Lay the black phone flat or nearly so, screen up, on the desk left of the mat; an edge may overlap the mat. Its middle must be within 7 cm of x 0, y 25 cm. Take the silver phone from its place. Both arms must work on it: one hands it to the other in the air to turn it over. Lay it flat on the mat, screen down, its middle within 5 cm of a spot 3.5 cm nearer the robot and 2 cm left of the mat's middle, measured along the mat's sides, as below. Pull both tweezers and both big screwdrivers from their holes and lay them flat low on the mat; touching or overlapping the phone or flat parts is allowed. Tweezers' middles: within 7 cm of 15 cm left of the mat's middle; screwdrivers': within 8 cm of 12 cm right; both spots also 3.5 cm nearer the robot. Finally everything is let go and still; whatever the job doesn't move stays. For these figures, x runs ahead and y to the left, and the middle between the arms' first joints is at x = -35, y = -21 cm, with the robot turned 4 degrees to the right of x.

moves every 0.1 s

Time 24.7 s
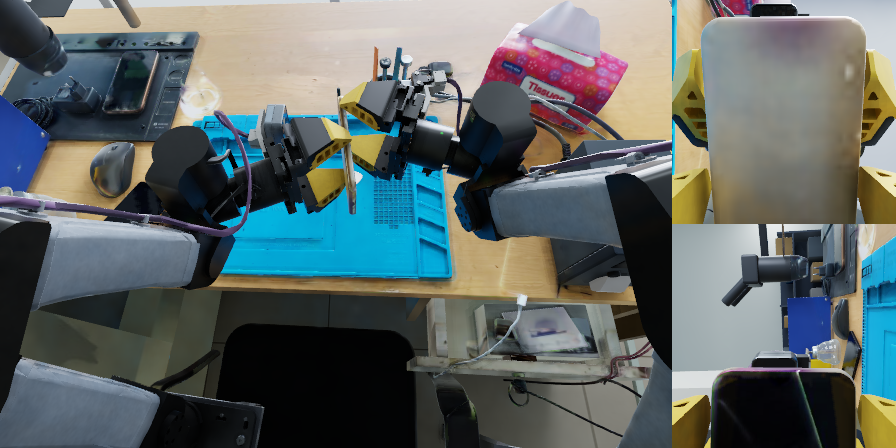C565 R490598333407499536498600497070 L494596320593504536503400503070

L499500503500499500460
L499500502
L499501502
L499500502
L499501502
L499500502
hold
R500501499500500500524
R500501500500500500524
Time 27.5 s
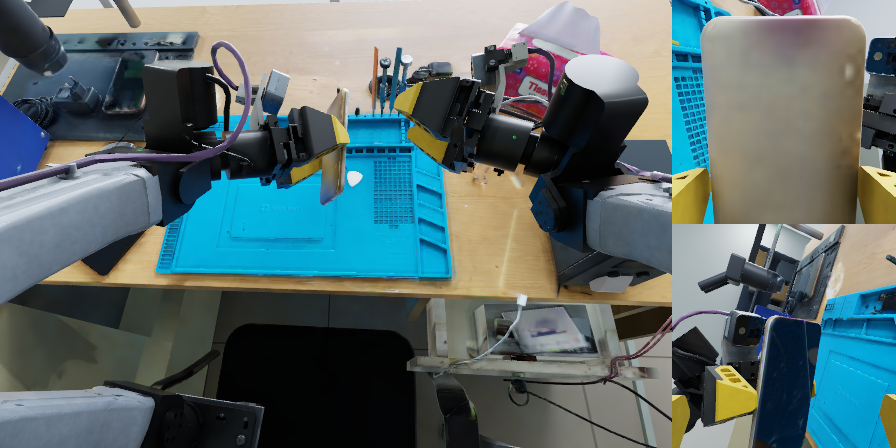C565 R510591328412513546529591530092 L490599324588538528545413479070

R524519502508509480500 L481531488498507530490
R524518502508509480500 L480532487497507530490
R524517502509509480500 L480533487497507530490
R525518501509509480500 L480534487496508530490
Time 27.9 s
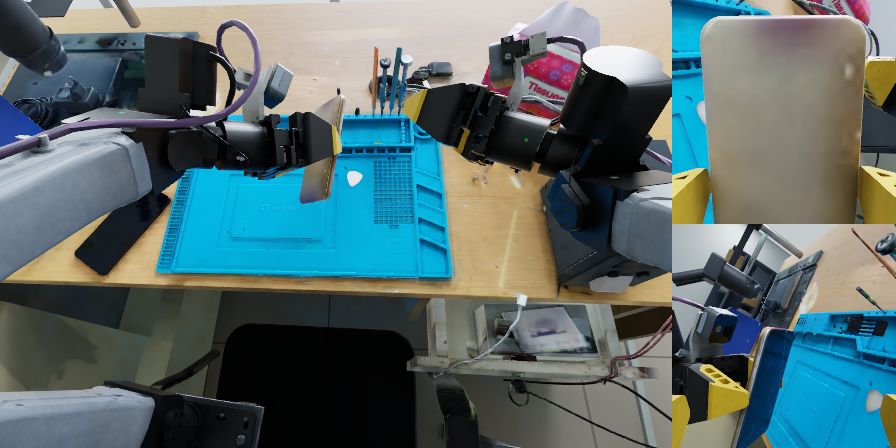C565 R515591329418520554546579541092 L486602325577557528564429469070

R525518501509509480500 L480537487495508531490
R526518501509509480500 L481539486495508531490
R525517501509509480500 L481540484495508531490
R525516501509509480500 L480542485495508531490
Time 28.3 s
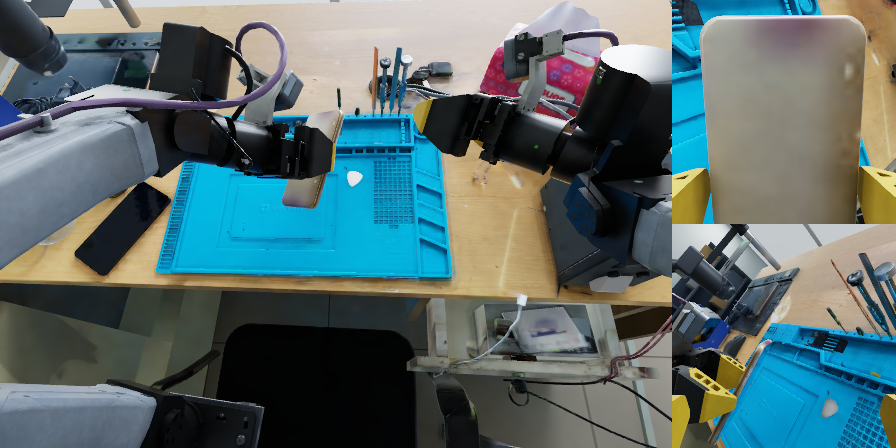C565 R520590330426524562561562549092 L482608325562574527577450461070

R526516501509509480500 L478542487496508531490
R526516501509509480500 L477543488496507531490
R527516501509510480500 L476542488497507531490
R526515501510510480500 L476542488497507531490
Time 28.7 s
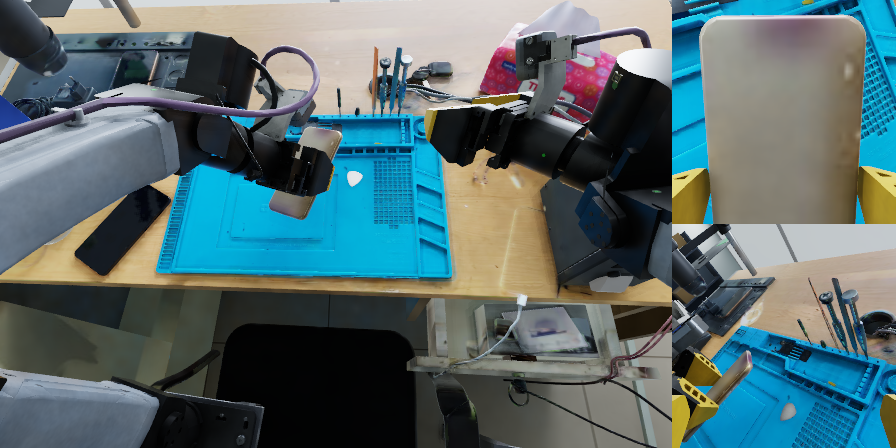C565 R525590330434527570574543553092 L479616325544586528584473452070

R526514501510509480500 L475542488497507531490
R527513502510509480500 L476543487496505528490
R527511502511509480500 L477543487496504525490
R526510502511509481500 L480542486495502519490
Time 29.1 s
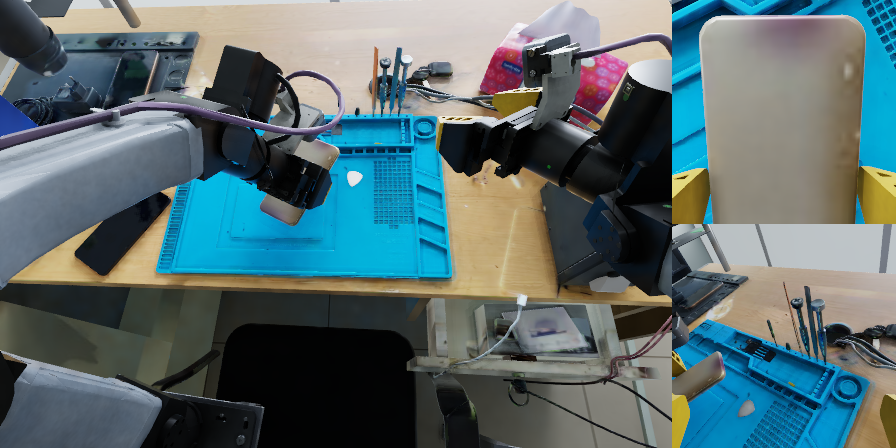C565 R530591330443529577582522552092 L475623326527592530584493446070

R525508502512509482500 L483542485494501515490
R522505503511508485500 L486537486494500511490
R519504503509507489500 L489533487494499509490
R516503503505506493500 L490527487494499507490
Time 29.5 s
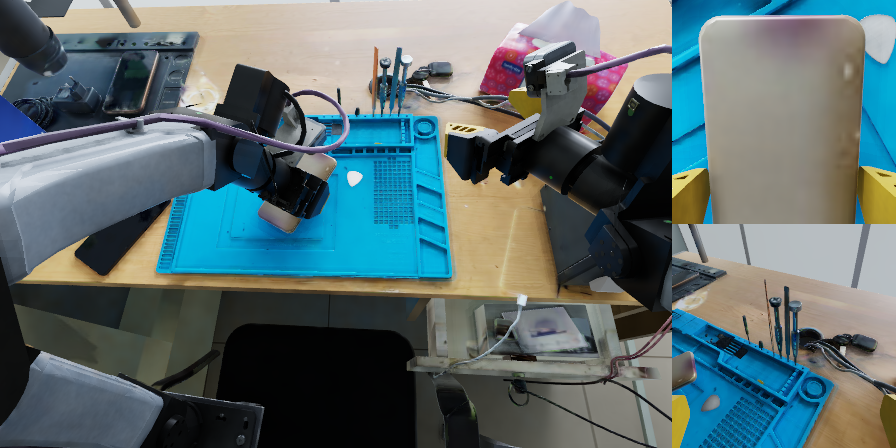C565 R534591330450527582586505550092 L474629326522593530584497445070

R513504503503505496500 L491525486493499506490
R511505502501504498500 L491523485493499506490
R510506501500504499500 L491523483492499506490
R510507501499504499500 L490522482491499507490
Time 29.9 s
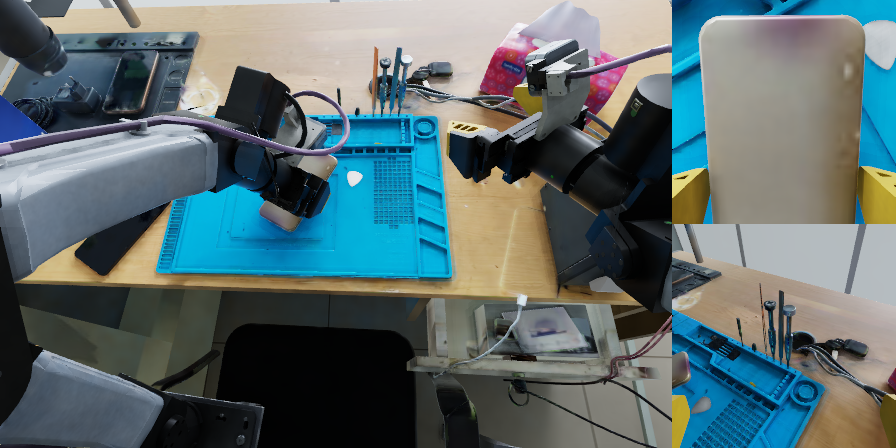C565 R535591331452526584587501550092 L474629326523592531583498445070

R509507501499504499500 L490522482491499507490
R507506500499503500500 L490522482491499507524
R504504500 L490522482491499507524
R502502500 L491519483492499506521
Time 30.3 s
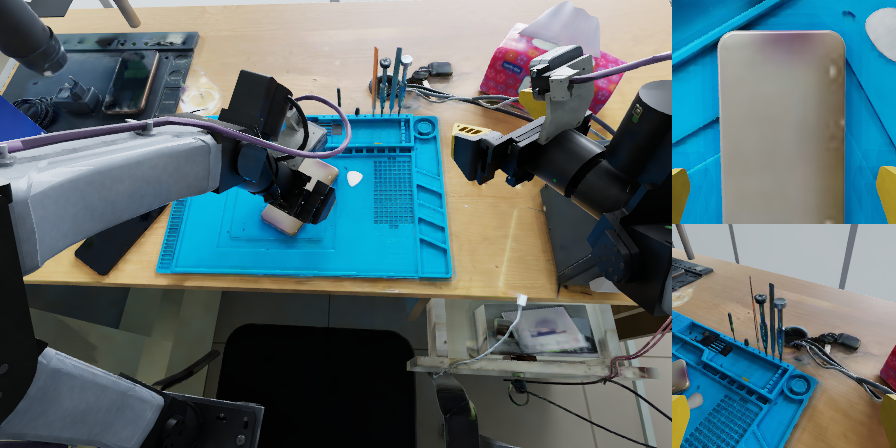C565 R537592331454527585588501547092 L473632325521593530584499445092

L492515485493499505500
L494510488494499503500
L496506491495499502500
L497498493496499501500
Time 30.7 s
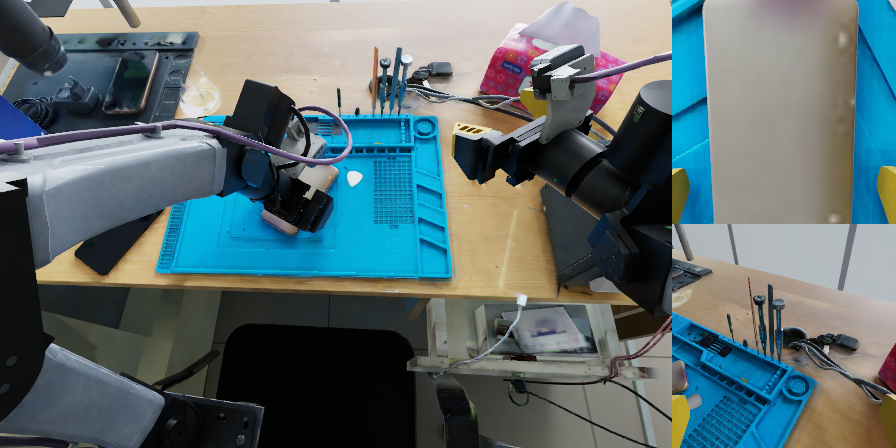C565 R537592331455527585588501547092 L472634323517595526584500445093

L498491495
L502477502502500498500
L506464510506501495500
L513454521513504489500
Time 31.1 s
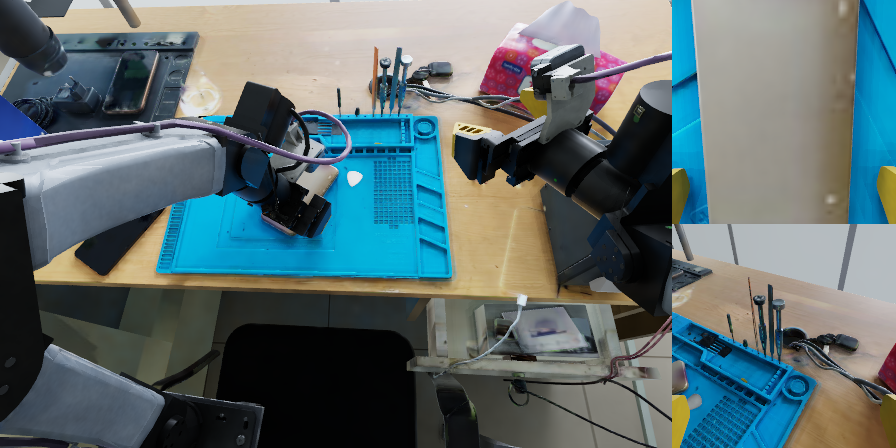C565 R537592331455527585588501547092 L471634321516596523584499445093

L519446532519506484500
L524444539523508480500
L528443545526509477500
L529441549528509475500
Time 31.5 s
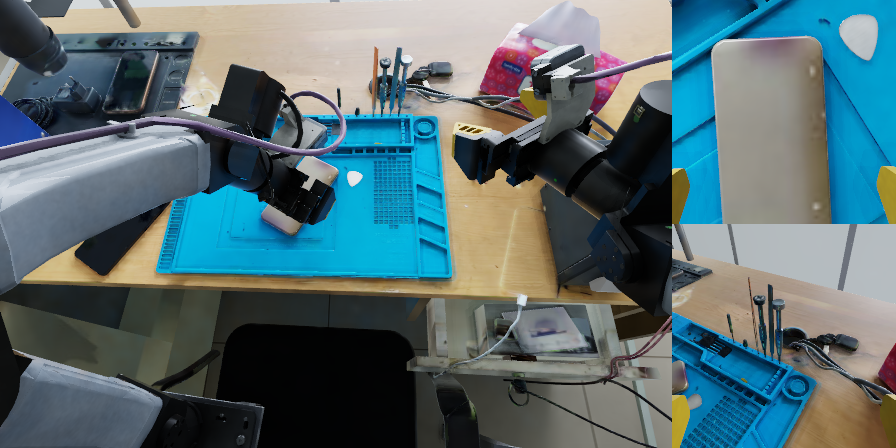C565 R537592331455527585588501547092 L475627326528591532580496441093

L531438550530510474500
L525445541526508479500
L525443540527509479500
L525441540528510478500
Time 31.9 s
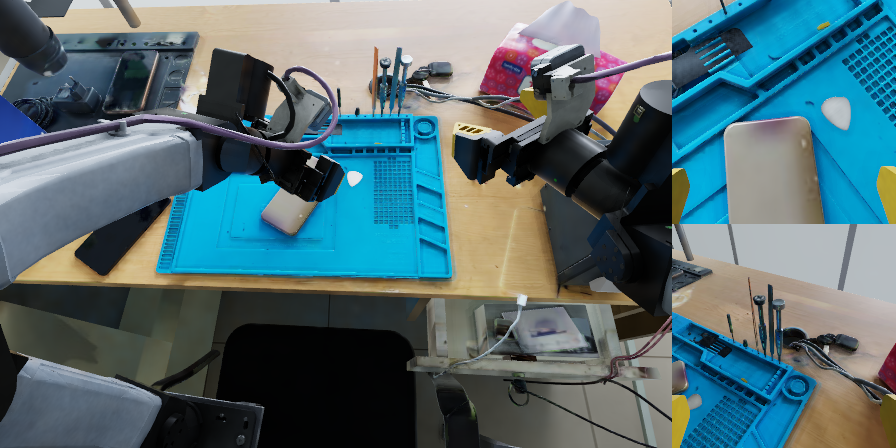C565 R537592331455527585588501547092 L481620334543580543576494436093

L526437543530510476500
L526436544531511476500
L526439542530511476500
L524444538528511478500
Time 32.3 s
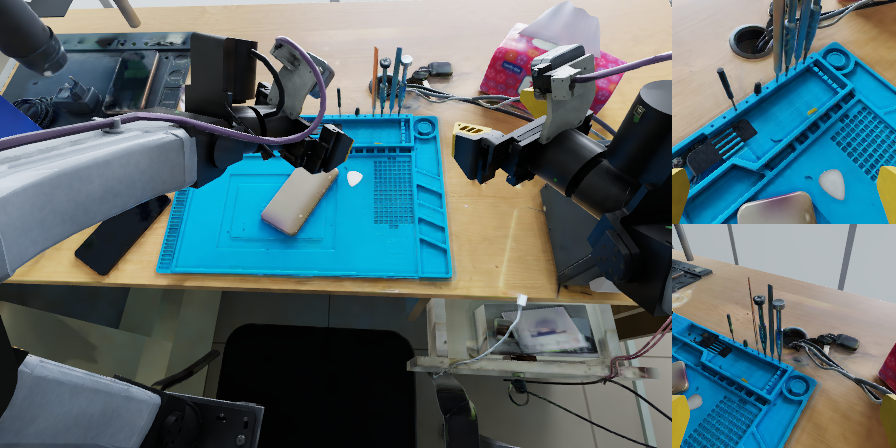C565 R537592331455527585588501547092 L486609343559561554571495429093

L521452532524510481500
L518453528522509483500
L515452526520507484500
L512453525519506485500
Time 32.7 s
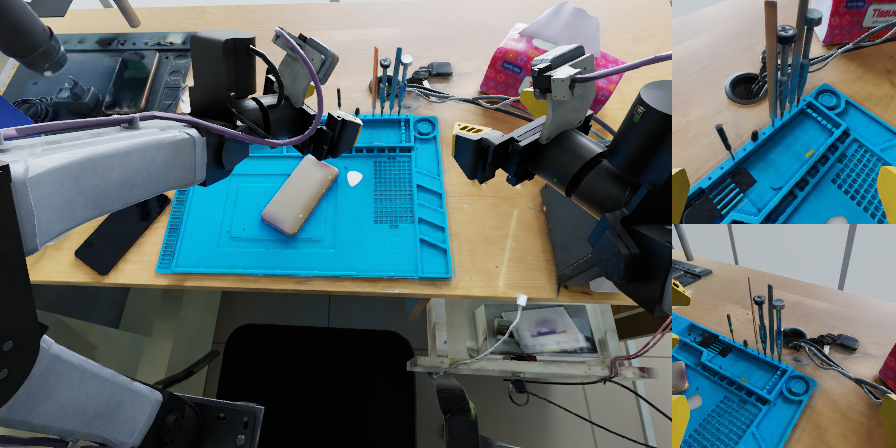C565 R537592331455527585588501547092 L491606348567548556566495425093

L510454523518505486500
L509455522517505487500
L508456520516505489500
L507457519516505489500
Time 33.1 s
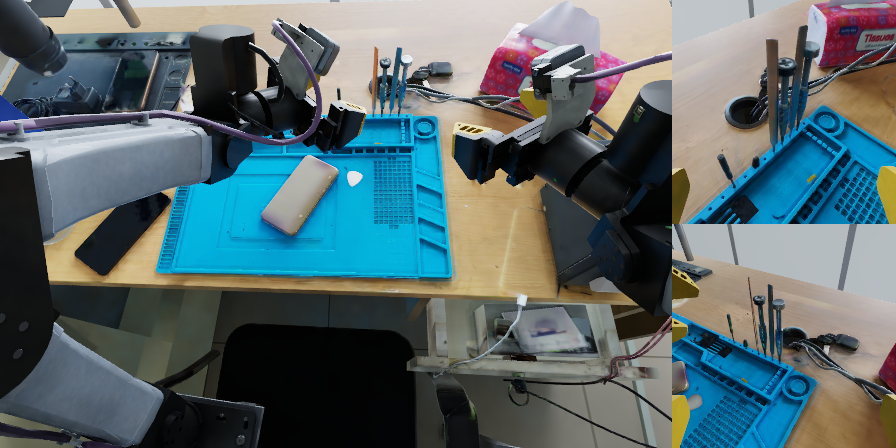C565 R537592331455527585588501547092 L493603351571541557564496423093

L506458518515505490500
L506459518515504490500
L504461516514504491500
L503464514513503492500
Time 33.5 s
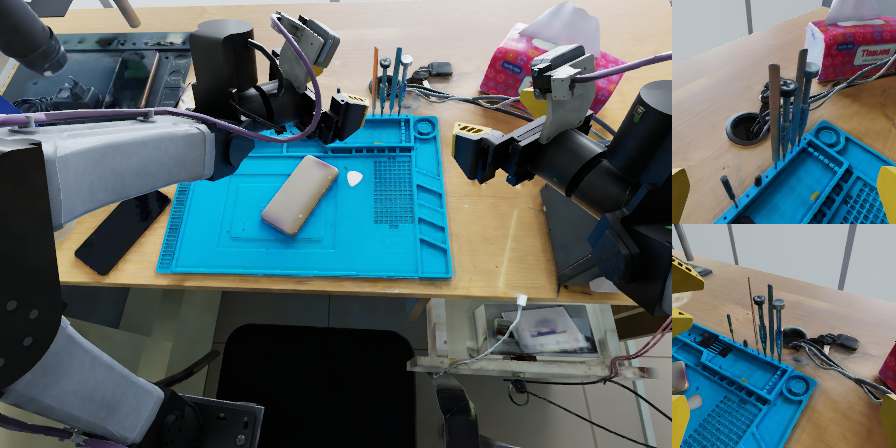C565 R537592331455527585588501547092 L494601353574536558563497422093

L502466512511503493500
L501467511511503493500
L501468511510503494500
L501468511510503494500
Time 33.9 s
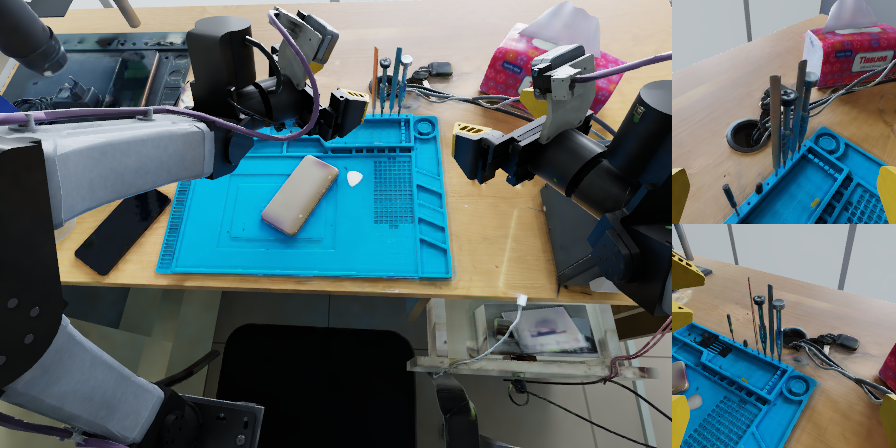C565 R537592331455527585588501547092 L494598354575533558562497421093

L501472509509502495500
L502480505507502496500
L502490501504501498500
L501495501
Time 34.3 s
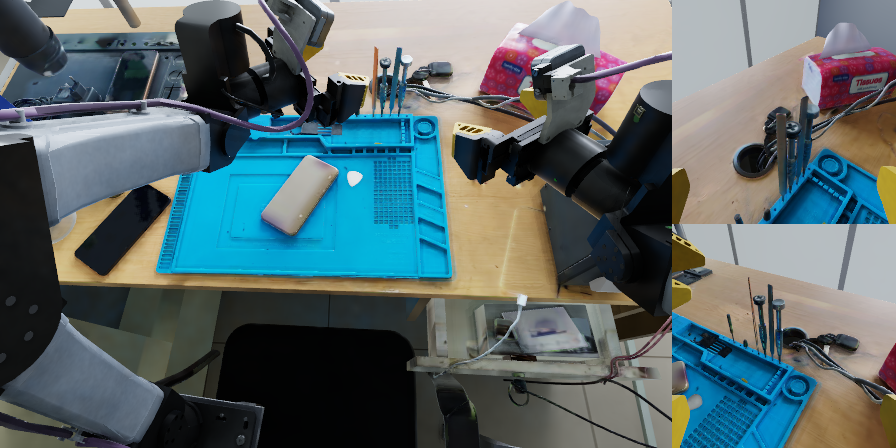C565 R537592331455527585588501547092 L494593355577526558560500420093

L500498501
hold
hold
hold
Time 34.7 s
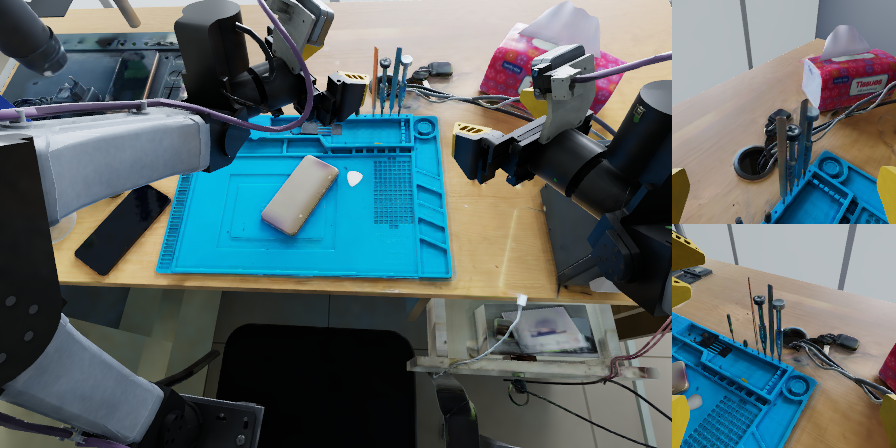C565 R537592331455527585588501547092 L494592355577525558560500420093

R500501500500500500460 L501501502500500500460
R500501500500500500460 L502502503500500500460
R500501500500500500460 L507504507500500500460
R500500501500500500472 L512508509499500500476
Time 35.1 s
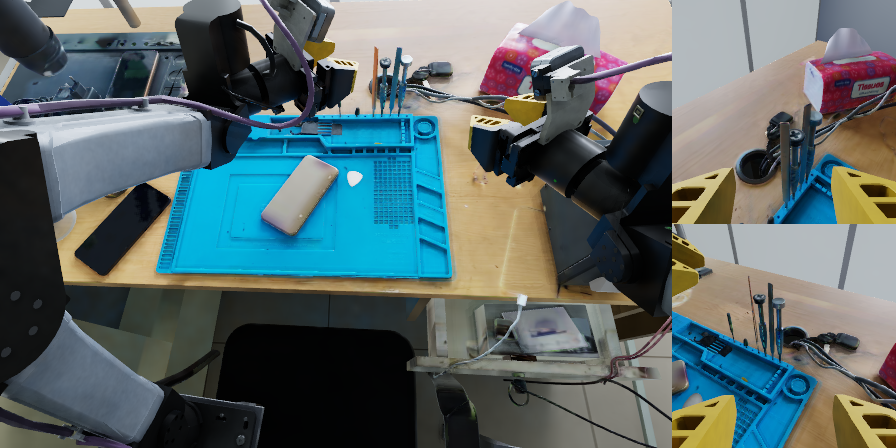C565 R537592331455527585588501547038 L495592357577525559560501420039

R500500501500500500481 L516510512499499501486
R500499501500500500495 L518511512
L521510512
L520510512
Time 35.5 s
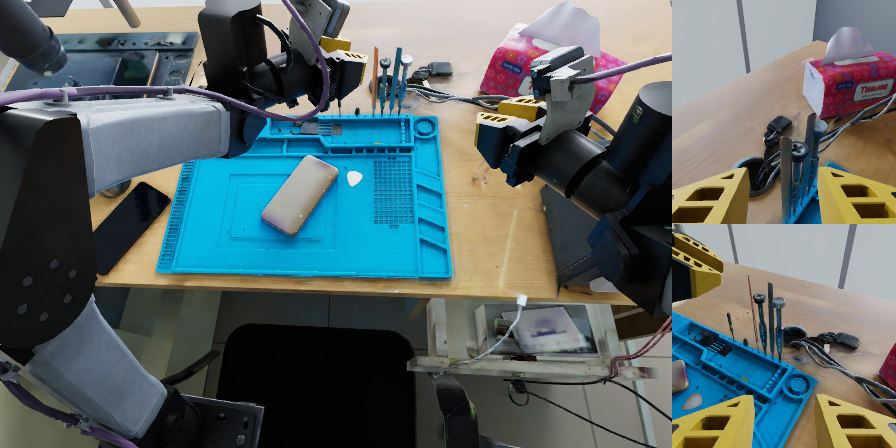C565 R537592331455527585588501547026 L500594361578525557559500419031

L515509511
L512508510
L510507509
L511506508
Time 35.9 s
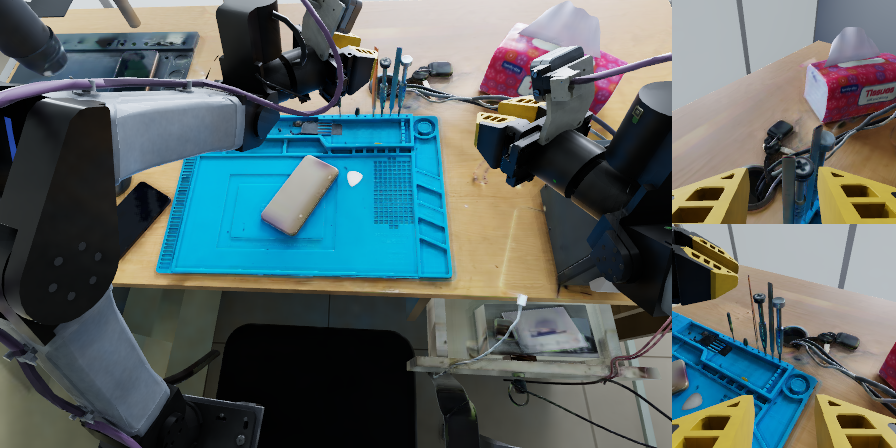C565 R537592331455527585588501547026 L503595364578525557559500419031

L511507507
L510508506
L509508505
L509509505
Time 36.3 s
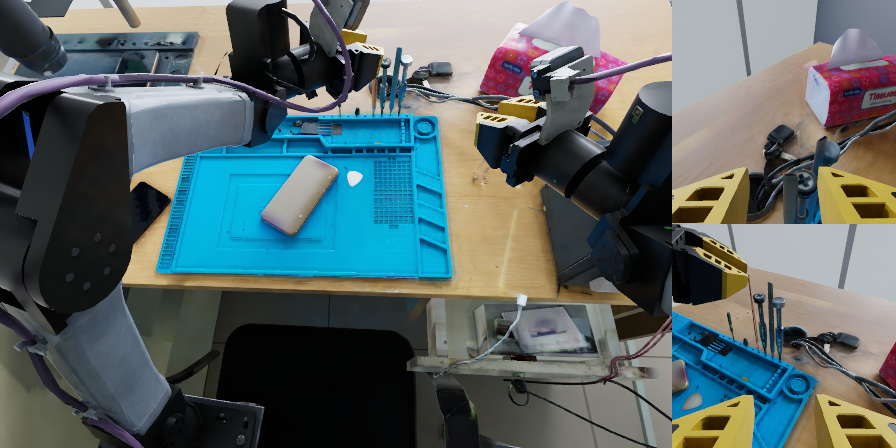C565 R537592331455527585588501547026 L505595365578524558559500419031

L507508504
L506507502
L504507501
L504506501
L504506501
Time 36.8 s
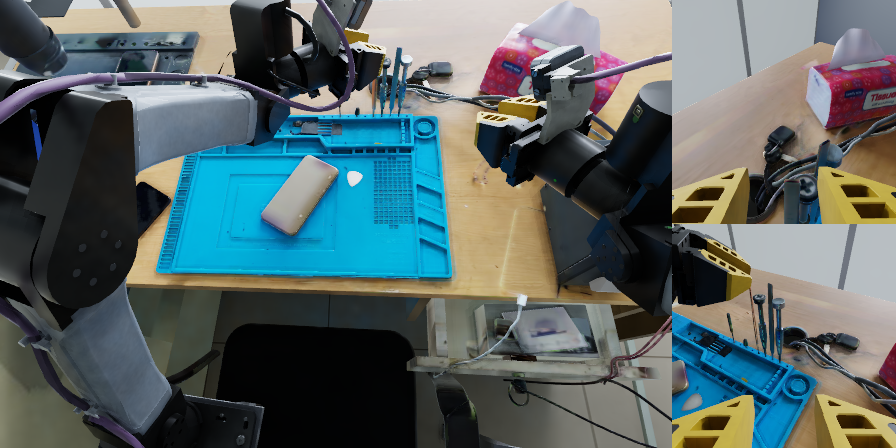C565 R537592331455527585588501547026 L506596366578524558559500420031

L504506501
L503507500
L502505500
L500503500
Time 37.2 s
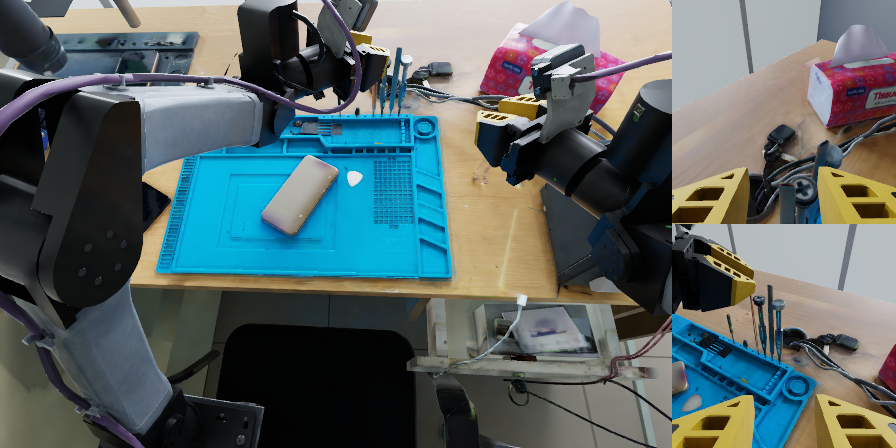C565 R537592331455527585588501547026 L507597366577525559560501420031

L499502500
hold
hold
L500502499
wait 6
